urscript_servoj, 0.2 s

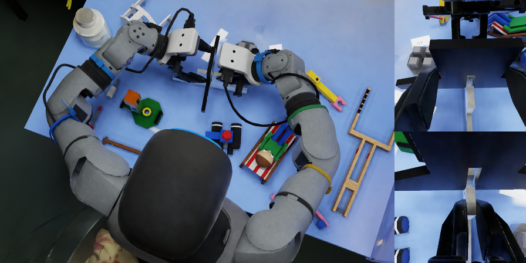R joints -76 -23 71 43 38 5 60, 314 39 81, -12 70 -71, 98 17 0, 8. L joints -42 55 -31 9 -33 16 -62, 309 71 126, 15 -86 -48, -99 -17 -1, 60. Camera -14 -32 1008, 20 8 -98, 36 -93 0
servoj([-1.3185, -0.4044, 1.2317, 0.7579, 0.6635, 0.0884, 1.0515]) # right
rq_move(230) # right
servoj([-0.7355, 0.9654, -0.5369, 0.1524, -0.5750, 0.2870, -1.0897]) # left
rq_move(68) # left

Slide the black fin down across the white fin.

rq_move(255) # right
servoj([-0.7257, 0.9466, -0.5491, 0.1857, -0.5553, 0.2520, -1.0912]) # left
rq_move(195) # left
